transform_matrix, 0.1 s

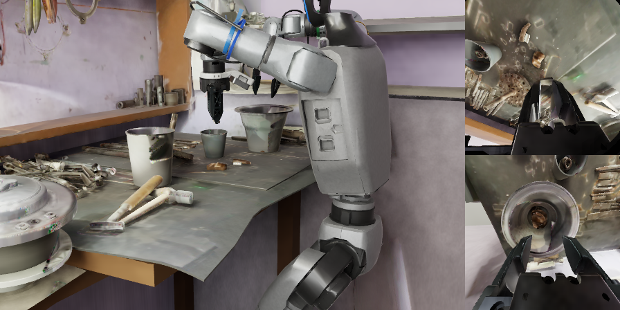R 293 -229 164, 13 9 -99, 99 -3 13, 50. L 263 48 126, 4 -8 -100, -72 69 -9, 18. Camera -367 951 272, 53 -82 -21, -84 -54 -1
right matrix: 0.022 0.991 0.135 0.293 0.996 -0.034 0.086 -0.229 0.089 0.132 -0.987 0.164; gripper: 0.050
left matrix: -0.697 -0.717 0.036 0.263 -0.717 0.692 -0.085 0.048 0.036 -0.085 -0.996 0.126; gripper: 0.018

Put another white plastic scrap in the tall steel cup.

right matrix: 0.022 0.991 0.134 0.293 0.996 -0.034 0.086 -0.229 0.089 0.132 -0.987 0.163
left matrix: -0.629 -0.775 0.056 0.275 -0.777 0.624 -0.089 0.076 0.034 -0.099 -0.994 0.133; gripper: 0.012
